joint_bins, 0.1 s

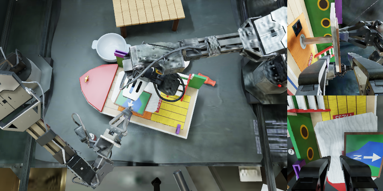R joints 9 32 -32 -6 92 -145, -64 28 167, 11 -3 -99, -91 41 -11, 16. L joints -49 42 -2 73 108 138, -158 61 152, 91 -42 0, -1 -1 100, 31. Camera -313 20 825, 30 -1 -95, 0 -100 1

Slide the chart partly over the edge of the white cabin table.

128 128 128 128 128 128 66 128 128 128 128 128 128 122
